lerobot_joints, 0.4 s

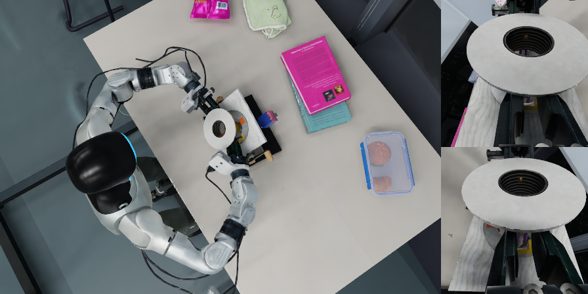R joints -62 -67 60 5 32 -28 31, 328 -43 179, 32 90 -29, 73 -4 68, 13. L joints -56 53 -40 22 -29 -33 -56, 337 37 174, 18 -95 -24, -73 4 -68, 13. Camera 157 -260 1229, 12 20 -97, 85 -53 0
{"right_j1.pos": -61.9, "right_j2.pos": -67.2, "right_j3.pos": 59.9, "right_j4.pos": 5.0, "right_j5.pos": 32.0, "right_j6.pos": -28.0, "right_j7.pos": 30.8, "right_grip.pos": 15, "left_j1.pos": -56.2, "left_j2.pos": 52.5, "left_j3.pos": -39.5, "left_j4.pos": 21.8, "left_j5.pos": -29.4, "left_j6.pos": -33.3, "left_j7.pos": -56.0, "left_grip.pos": 15}

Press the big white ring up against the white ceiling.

{"right_j1.pos": -61.7, "right_j2.pos": -66.3, "right_j3.pos": 60.3, "right_j4.pos": 6.4, "right_j5.pos": 31.4, "right_j6.pos": -28.6, "right_j7.pos": 31.2, "right_grip.pos": 13, "left_j1.pos": -56.3, "left_j2.pos": 51.9, "left_j3.pos": -39.6, "left_j4.pos": 23.2, "left_j5.pos": -29.1, "left_j6.pos": -34.3, "left_j7.pos": -56.5, "left_grip.pos": 14}
